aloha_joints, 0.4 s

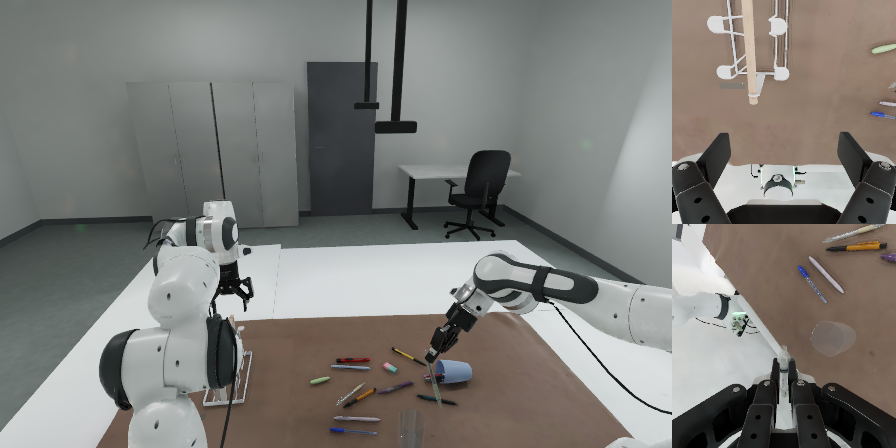R joints 30 -29 -11 -136 37 107 -26, 327 -135 292, -24 62 -75, 51 -57 -64, 10. L joints -4 -2 3 -93 -2 84 0, 513 436 337, -15 -3 -99, 5 -100 3, 88. Camera -411 180 976, 93 -7 -36, -7 -100 0
[-0.063, -0.040, 0.044, -1.618, -0.041, 1.468, -0.002, 1.00, 0.522, -0.507, -0.192, -2.372, 0.638, 1.866, -0.453, 0.11]

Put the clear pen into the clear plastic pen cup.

[-0.063, -0.040, 0.044, -1.618, -0.041, 1.468, -0.002, 1.00, 0.604, -0.494, -0.236, -2.344, 0.623, 1.828, -0.794, 0.00]
